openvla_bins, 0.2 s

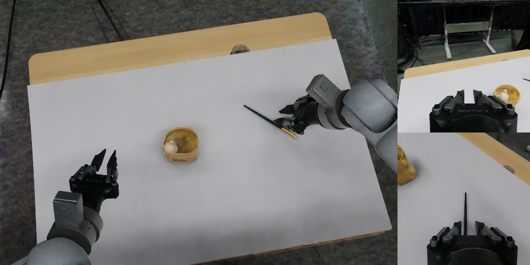R 189 -38 1172, -42 2 91, 55 -79 28, 27. L -181 41 1002, 13 -59 80, 99 12 -7, 19. Camera 1137, 0 -33 -94

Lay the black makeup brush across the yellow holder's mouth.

129 128 128 128 128 127 65 117 127 126 124 126 125 49
